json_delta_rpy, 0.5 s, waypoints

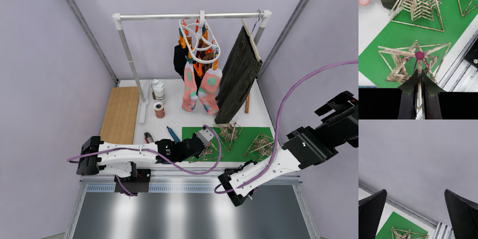R 107 -504 462, 47 -88 -6, -88 -47 0, 86. L 115 -78 190, 50 -69 -52, -80 -60 2, 4. Camera -122 17 865, 49 3 -87, 0 -100 -3

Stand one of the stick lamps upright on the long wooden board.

{"right": {"position": {"x": 0.0, "y": 0.0, "z": 0.1}}, "left": {"position": {"x": 64.6, "y": 181.1, "z": 2.6}, "rotation": {"roll": -0.4, "pitch": 0.3, "yaw": 14.9}, "grip": 0.00}}
